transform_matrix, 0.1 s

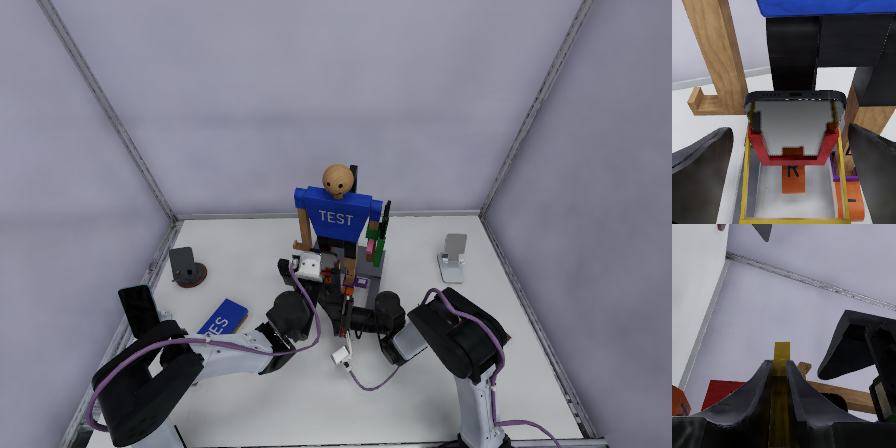R 337 21 129, 18 98 -3, -32 9 94, 12. L 391 17 211, 97 -23 11, -23 -97 0, 84. Camera -79 -18 836, 69 -1 -72, -2 -100 0
right matrix: -0.932 -0.316 0.180 0.337 0.161 0.086 0.983 0.021 -0.326 0.945 -0.029 0.129; gripper: 0.012
left matrix: -0.105 -0.227 0.968 0.391 0.022 -0.974 -0.226 0.017 0.994 -0.003 0.107 0.211; gripper: 0.084

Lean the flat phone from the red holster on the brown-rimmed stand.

right matrix: -0.934 -0.315 0.169 0.336 0.149 0.084 0.985 0.021 -0.324 0.945 -0.032 0.129; gripper: 0.000
left matrix: -0.123 -0.246 0.962 0.399 0.025 -0.969 -0.245 0.013 0.992 -0.006 0.125 0.216
